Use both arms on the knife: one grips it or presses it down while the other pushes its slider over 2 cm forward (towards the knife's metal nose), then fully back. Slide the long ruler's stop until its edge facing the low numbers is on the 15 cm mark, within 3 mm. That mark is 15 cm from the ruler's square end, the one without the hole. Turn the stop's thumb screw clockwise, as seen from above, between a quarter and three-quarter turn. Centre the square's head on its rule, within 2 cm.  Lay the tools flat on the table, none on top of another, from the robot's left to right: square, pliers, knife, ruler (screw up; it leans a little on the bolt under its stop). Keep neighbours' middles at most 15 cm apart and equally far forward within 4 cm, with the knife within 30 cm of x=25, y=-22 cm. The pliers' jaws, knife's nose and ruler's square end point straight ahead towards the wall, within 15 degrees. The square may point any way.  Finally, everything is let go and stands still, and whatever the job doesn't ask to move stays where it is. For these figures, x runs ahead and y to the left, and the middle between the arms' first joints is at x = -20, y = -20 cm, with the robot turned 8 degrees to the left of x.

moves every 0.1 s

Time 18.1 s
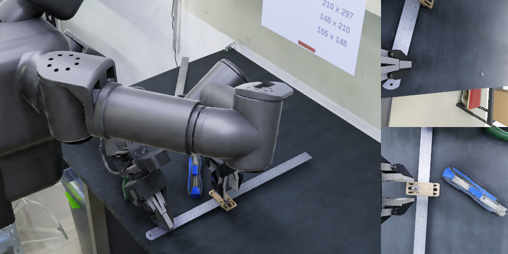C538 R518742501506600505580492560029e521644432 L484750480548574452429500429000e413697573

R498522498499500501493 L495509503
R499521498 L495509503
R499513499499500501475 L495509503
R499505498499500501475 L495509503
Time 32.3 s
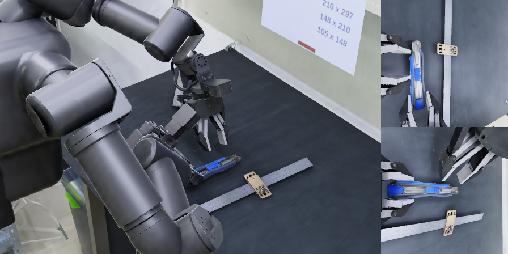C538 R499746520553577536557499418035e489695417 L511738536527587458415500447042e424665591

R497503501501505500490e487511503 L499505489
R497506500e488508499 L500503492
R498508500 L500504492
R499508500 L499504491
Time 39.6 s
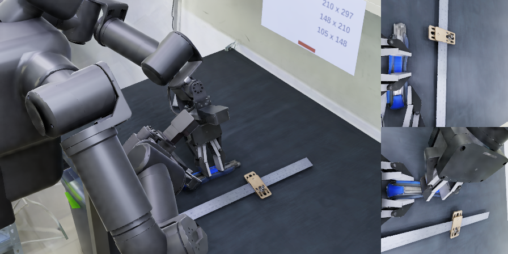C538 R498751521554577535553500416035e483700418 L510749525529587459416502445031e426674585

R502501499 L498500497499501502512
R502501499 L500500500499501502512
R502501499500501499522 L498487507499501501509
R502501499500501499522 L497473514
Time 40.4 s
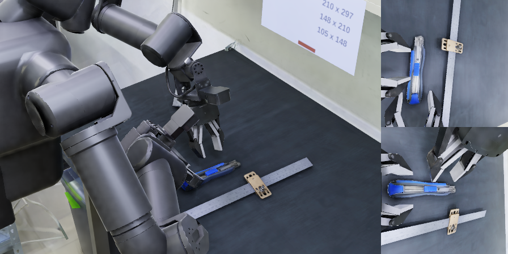C538 R498746520554578533554499416056e483700418 L507741536525589462421497439047e423669590

R495478503497496501500 L498491536503488505506
R492485504495494501500 L498493536502488505505
R492488505494493501500 L498493536502488505500
R489491505493492502506 L498494537503488505506
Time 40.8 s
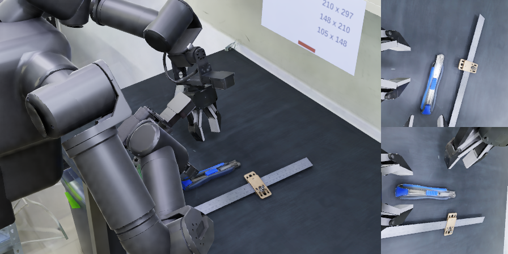C538 R494741521548582530561493421056e487699422 L506739551524592470433493426052e421667593

R488494505494490503506 L498494536503488505506e497499502
R493495504495495501500 L499496522501493503500e498501501
R496495503494496499500e587424546 L499498519500493503500
R493495503491493499500e574427552 L497499528502490504506
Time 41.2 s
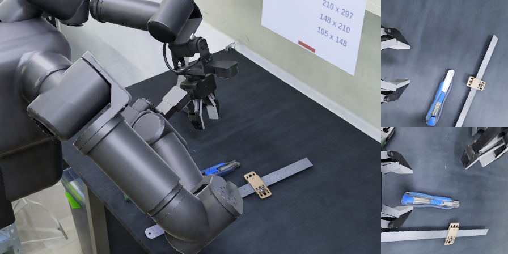C538 R488740523541586529568493427061e503688430 L506738562522594475443492418058e421666593

R492495501489490499500e551442548 L497498537503487504506
R496495500489489499500e531458537 L497497536503488503500
R493494504492489500506 L497498536502488503505
R489496505493489502506 L497499536502487504505
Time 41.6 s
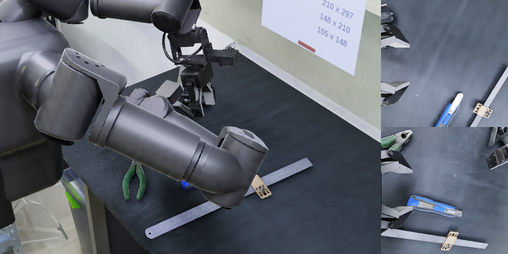C538 R484739523535591522578484439064e515674443 L504738577521596483459493409064e420665594

R488497505493490503500 L497499537503487504500
R488498506494490503500e507483524 L498500534503488503500
R487498506494490503500e508479526 L498501534503488502500
R489498505494490502500 L498502534503487502500e505490500
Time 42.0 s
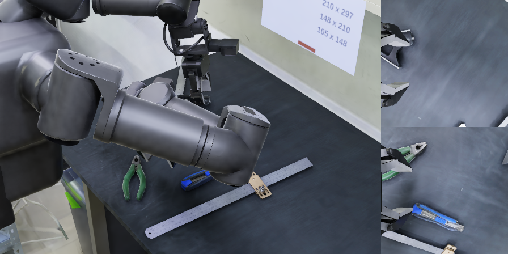C538 R479739524527595517587483453066e518668452 L503739592519598491477496403066e421664594

R489498505494490503506 L498503534503487502500e506490499
R488499505494490504506 L498502537504488502500
R488500505495490504500e504477525 L498503534503488502500
R493499504497494502500e504476521 L500501519502493501500
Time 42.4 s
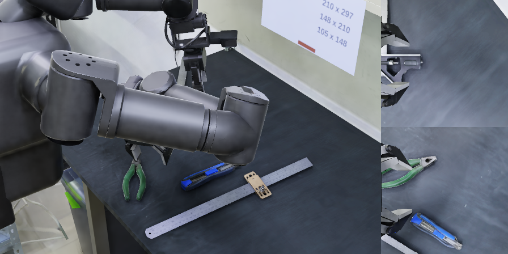C538 R473739525519597512593486466072e519663460 L502741606517599499493500400066e423662593

R493499504496491502500 L501499505
R484502505493487506500 L502498498
R483502506493486506500 L502498498e502492501
R486502506495488505500e496483526 L502499498e502491501
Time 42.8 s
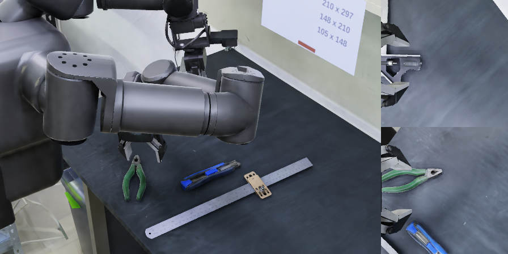C538 R467740527509599506598492483072e518658468 L502741606517599499494500400066e424661593

R488502504496490504500e496483522 L501498503
R496501503498494501500
R496501502498496502500 L500500498
R494501502498495503500
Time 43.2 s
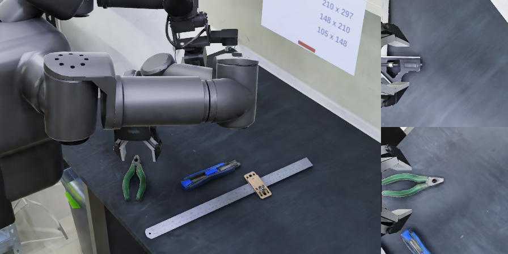C538 R464740528505600503600495493072e517655474 L502741606517599499494500400066e424660593

R494501503499495502500
R495501502499496502500
R495501502499496502500 Le502492501
R495501503499496502500 Le502491501
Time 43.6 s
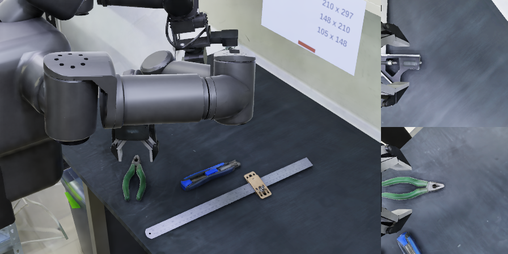C538 R462741528502600501600498499072e516654476 L503741606517599499494500400066e424659594

R494500503498495502500 L499499504
R497500502499497501500
R499499502 L499501498
L499501498
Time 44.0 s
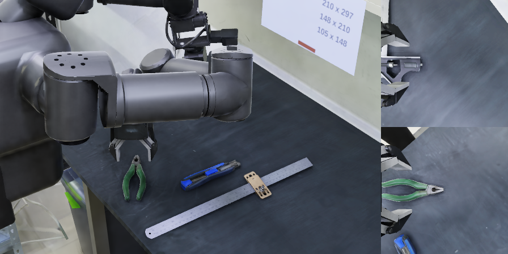C538 R461741528500600499600500502072e516654478 L502741606517599499494500400066e424658594

hold
hold
hold
hold
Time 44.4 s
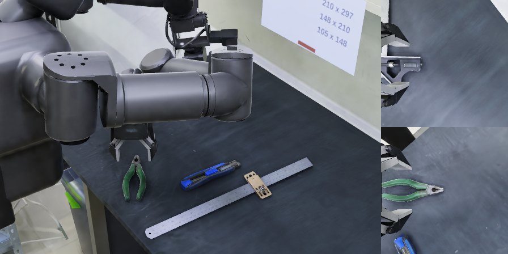C538 R461741528500600499600500502072e515654478 L502741606517599499494500400066e424658594

hold
hold
hold
R500511506500500500490
R500521511500500500490
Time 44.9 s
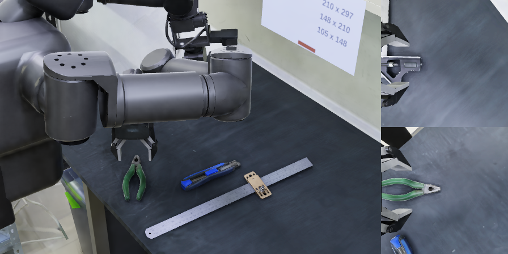C538 R462743531500600501600500502067e515655479 L502741606517599499494500400066e424658594

R498524507499500500491
R498522501
R499520499
R499519498
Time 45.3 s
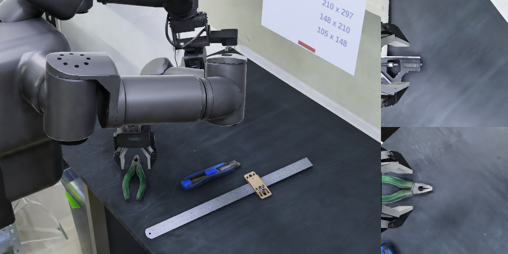C538 R462751533500600500600500502061e513659481 L502741606517599499494500400067e424658594

R499512498499499500461e497514498
R498505497499499500461e498510497
R498501499500500501472
R500501499500500500485
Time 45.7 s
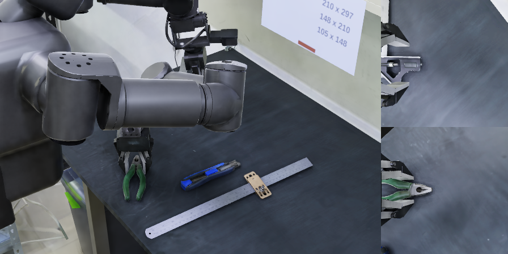C538 R461753532500600500600500503039e512662481 L502741606517599499494500400067e424658594

R500501499500500500485
R500501499500500500485
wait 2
R500490499
R500480499
R500474502
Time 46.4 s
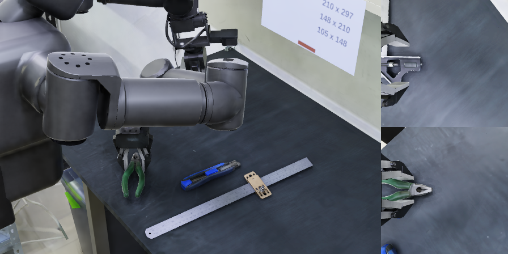C538 R461749531500600499600500502039e513661480 L502741606517599499494500400067e424658594

R501473503
R501483502
R501493502
hold
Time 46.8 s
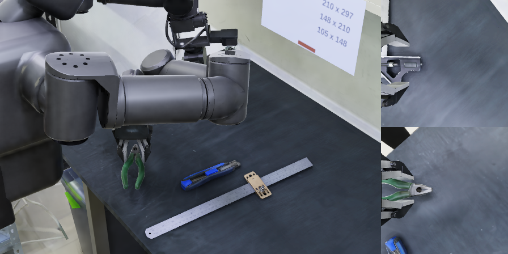C538 R461744532500600500600500503039e514657480 L502741606517599499494500400067e424658594

hold
R512496507500508500490
R523492513500517500490
R531491517500521499490
R530492516500520500490
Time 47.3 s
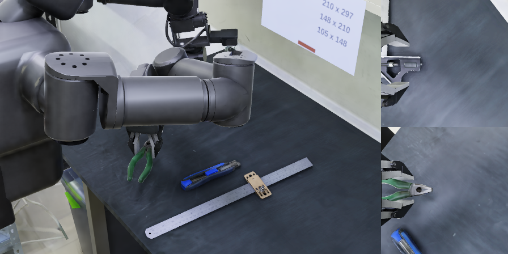C538 R469741536500600499598500481039e516656477 L502741606517599499494500400067e424658594

R530494517501520500490
R530496517501521499490
R529497516500520499490
R529499516500520500490
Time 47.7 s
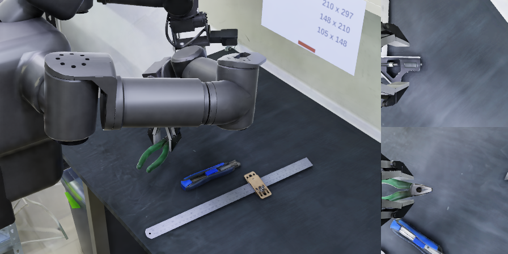C538 R481740542500600499589500454039e517656474 L502741606517599499494500400067e424658594

R529500516500520500490
R529502515500520500490
R528503516500520500490
R529505515500521500490
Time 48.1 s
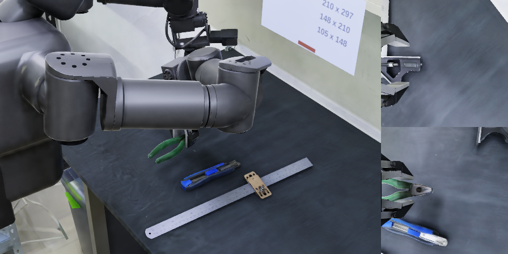C538 R493741547500600499572499430039e517657473 L502741606517599499494500400067e424658594

R527507515501520500490
R524508514501518500490
R514505509500511500490
R507509506500505500490
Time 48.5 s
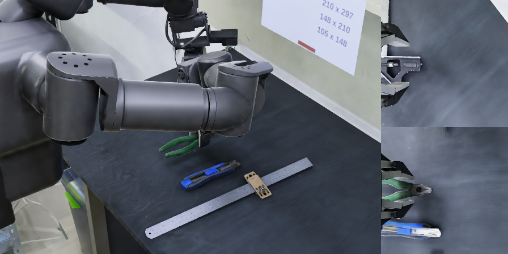C538 R501744551500600499556499417039e516659473 L502741606517599499494500400067e424658594

R503513505500503501490
R503514503500503500490
R502513501
R500511501
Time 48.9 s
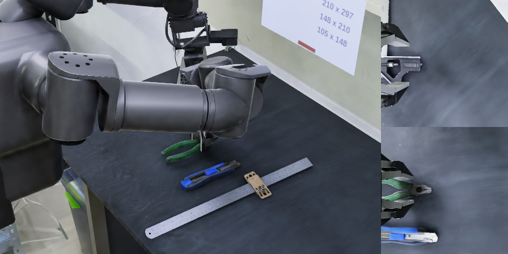C538 R502749552500600499553499415039e515661475 L502741606517599499494500400067e424658594

R499509500
R499507500e497508499
R499506501e498508499
R499505501
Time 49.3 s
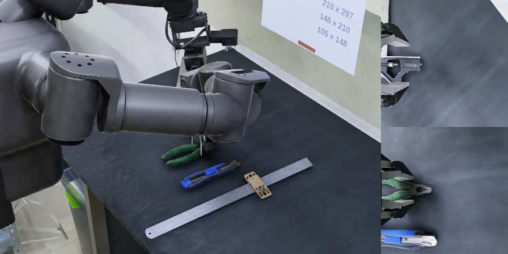C538 R502752552500600499553499415039e514664475 L502741606517599499494500400067e424658594

R499505501
R499505502
R499504501
R499502501500500501522
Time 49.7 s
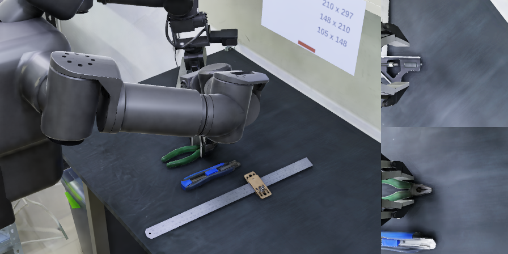C538 R502753552500600499553499415040e514665475 L502741606517599499494500400067e424658594

R499501500500500500522
R499500500500500500519
R499500500500500500506
hold
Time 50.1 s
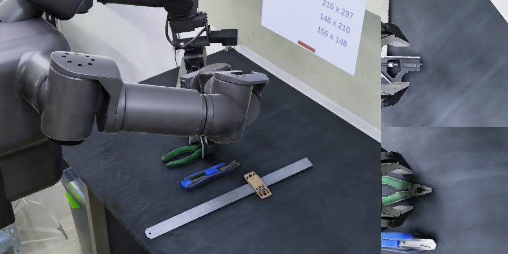C538 R502753552500600499553500415060e514665475 L502741606517599499494500400067e424658594

hold
hold
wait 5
R500488500 L505511500500500500490
R500476500 L510522500500500500490
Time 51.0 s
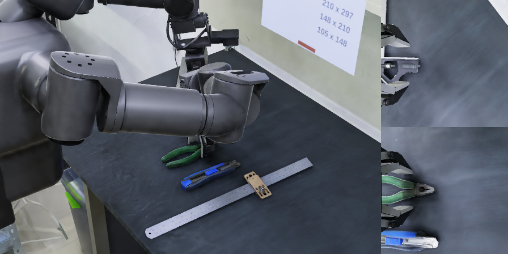C538 R502751552500600498553499415060e514664475 L504743607518598499494500400062e425658593

R502467503 L507526497500501501490
R502466503 L502523498
R502479502 L500520499
R502492502 L499519499
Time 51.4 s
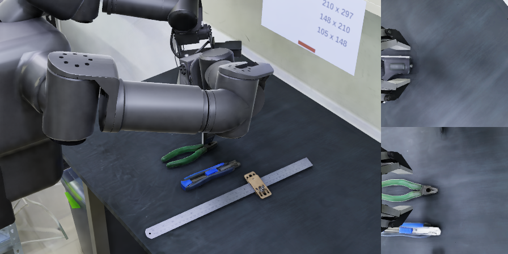C538 R502741552500600499553499415060e516660473 L506751607517598499493501400055e429661589

L499512498499500501466
L499506498499500501466
L500502499500500500476
L500501499500500500486
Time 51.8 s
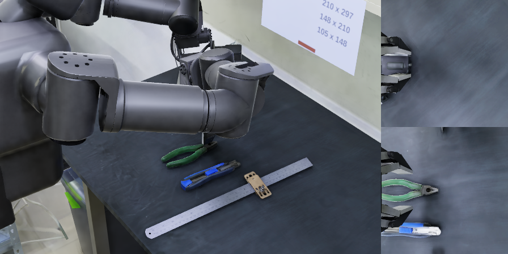C538 R502741552500600499553499415060e516660473 L505753606517599499493500400036e429662588

L500501499500500500486
L500501499500500500486
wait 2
L500492499
L500485499
L501480502
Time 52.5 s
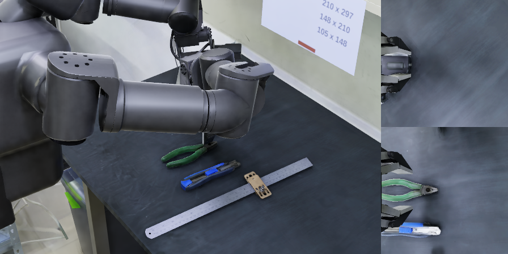C538 R502741552500600499553499415060e516660473 L505750605516599499493500400036e429662589

L502485503
L502488502
L501489501
L502488503
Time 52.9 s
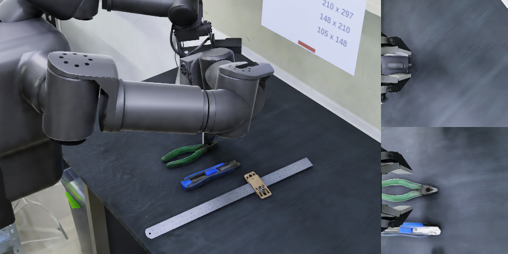C538 R502741552500600499553499415060e516660473 L505747605516599499493500400036e428660590

L501489503
L501490502
L501491502
L501491502
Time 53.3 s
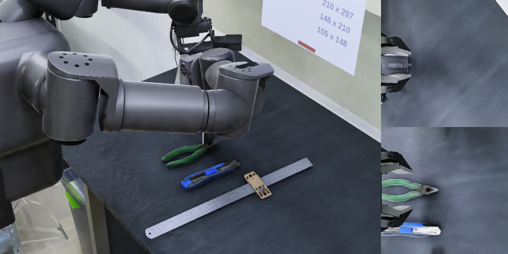C538 R502741552500600499553499415060e516660473 L505744605516599499493500400036e428658591

L501491502
L502492502
L502495502
L501496502
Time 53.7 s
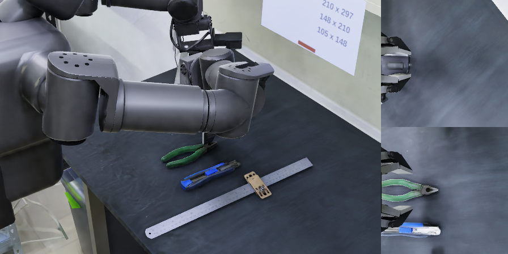C538 R502741552500600499553499415060e516660473 L505743606517599499493500400036e428658591

L501497502
L501497502
L501497502
L501498502
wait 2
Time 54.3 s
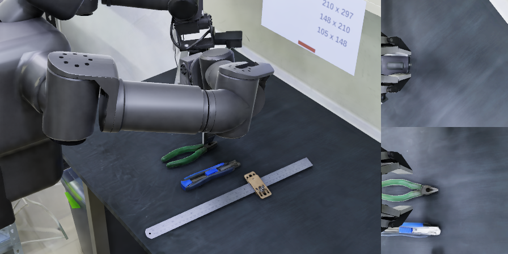C538 R502741552500600499553499415060e517659472 L505742606517599499493500400036e427657592

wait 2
R508489503504502501492 L490497489500508501490
R517478505508504502492 L480495479501515501490
R527478510512508503479 L475494474501518501490
R529485515514509504484 L476495473500519502490
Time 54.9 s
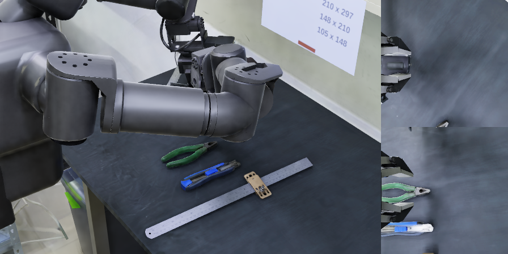C538 R510734556497599513547513412044e519658467 L498740598515599496474500403036e420656597

R519494509508506502489 L486497484500512501490
R517497512507506503483e499511494 L486497486501511500490
R518496522511508505485e497514496 L480497480501515501490
R514498515508506504489 L485498484500511501490
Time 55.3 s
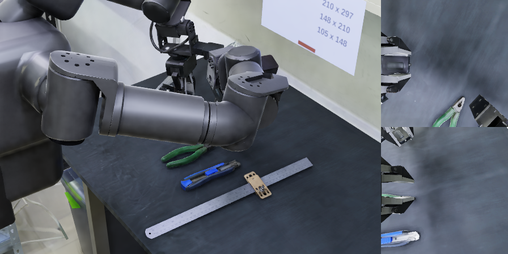C538 R517732562495596527538526411025e519660465 L491739591513599494457500410036e414653601

R511500517507505504484 L487498485500511500490
R512501528511507505486 L483498483500514500490
R510501523508506504490 L485499483500512501490
R506503524507505504493 L485500485500510501490
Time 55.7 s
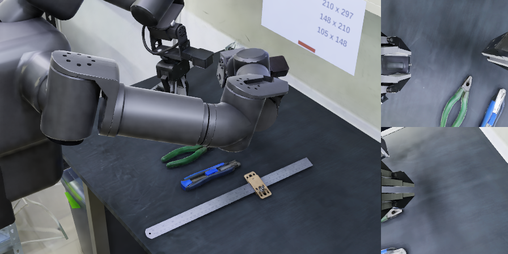C538 R522732571493592539529539413010e517662467 L485739585511599493443500418036e410651604

R505503532509506505495e490514517 L484499483500512500490
R505504531508506505500e488514518 L484500483500512500490
R503506532508505506496 L485500484500512500490
R502506535508505505500 L484500483499513500490
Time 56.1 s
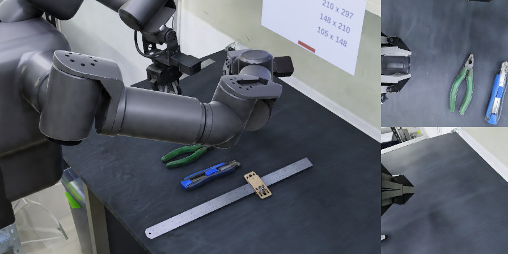C538 R525732585491585551519552417000e513666475 L479738579510599491430500429036e407648606

R501506534508505505500 L483500483499512500490
R500505519504503503500 L480501479500514500490
R500504505 L477502475500518500490
L474503473499519500490
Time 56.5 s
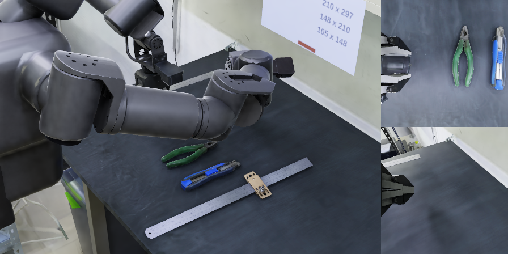C538 R526734591490582556514557419000e510667481 L471739571508599488416500446036e403646607

R498501500 L474504474499518500490
L476505476499517500490
L480504479498515500490
L483503484499511500490
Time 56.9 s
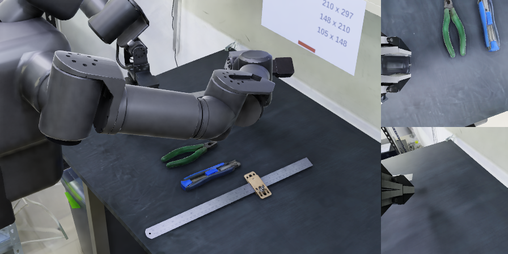C538 R526734591490582556514557419000e510667481 L462740562505599485406500466036e400644608

L490502491500506500490
L492502492499505500490
L493502492499506500490e496504501
L491502491499506500490
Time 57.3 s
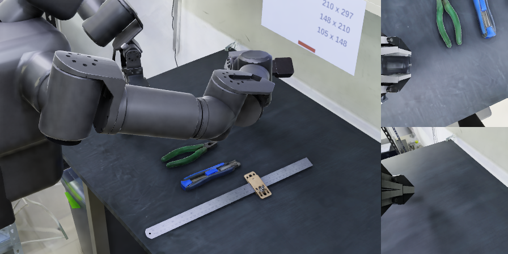C538 R525734591490582556514557419000e510667481 L459741559504599485403500474036e399644609

L493502491499505500490
L494502493499504500490
L495501495
L495501495500503500490
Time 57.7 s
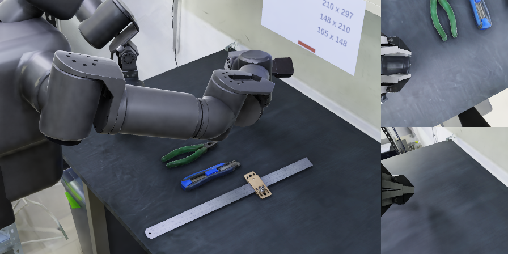C538 R525734591490582556514557419000e510667481 L457742557503599484402500479036e399644609

L496501495500503500490
L496501495499503500490
L497501495
L498500497
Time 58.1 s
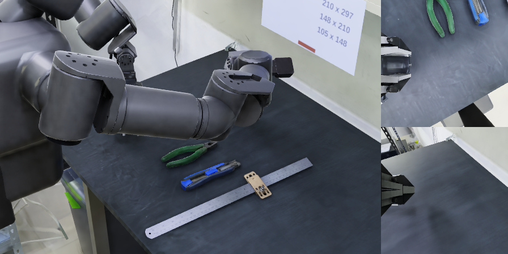C538 R525734591490582556514557419000e510667481 L455742556503599483402500482036e398644609

hold
hold
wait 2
R498512500
R496524499
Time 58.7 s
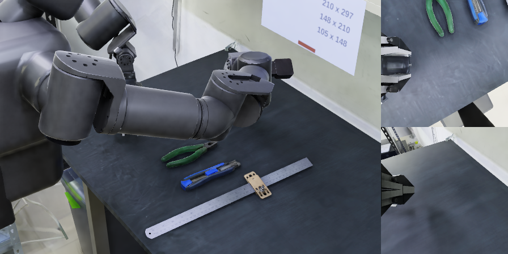C538 R525736592490582557514558419000e509668481 L455742556503599483402500482036e399644609

R495532497 L502500500
R495531497 L504501501
R496519498 L510501502
R496508498 L515500502
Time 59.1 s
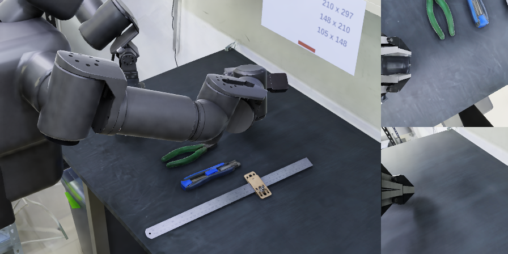C538 R523745591490582556514557419000e507672483 L458742556503599483402500481036e400644608

R498501499 L520500503
R497500498 L523500504
R496499499 L525500505
R495499499 L525500505
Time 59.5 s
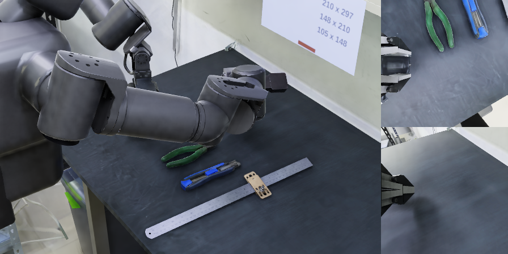C538 R523745591491582556514557419000e507672482 L466742557502599483402499482036e405645606

R495499499 L525500505
R496499499 L525499505
R496499499 L526499505
R496499499 L526499505
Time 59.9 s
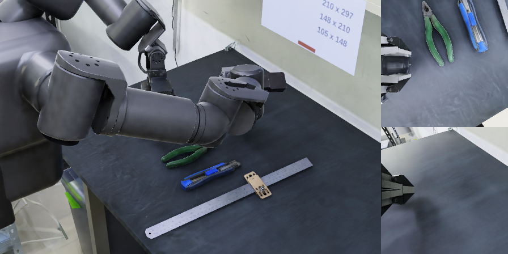C538 R522744591491582556514557419000e508672481 L475742559502598483402499481036e411645604

R495499499 L524500505
R496499499 L520500504
R496499499 L517500503
R498500499 L510499502e504506498
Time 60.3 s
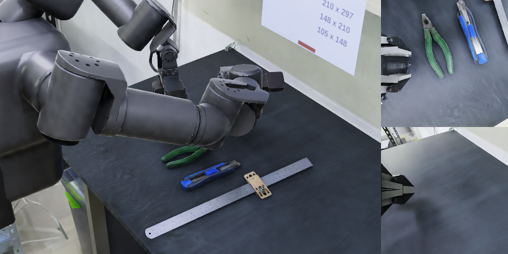C538 R521744590491582556514557419000e508672480 L481742560502599483402499482036e415646602

R498500500 L509499502e502506498
R498500500 L509500501
R497500499 L510500502
R497500499 L508499502
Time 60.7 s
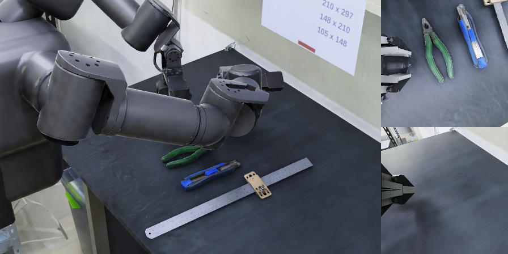C538 R520744590490582556514557419000e508672480 L484742561502599483402499481036e416647601

L508499501
L508499501
L508500501
L507499501
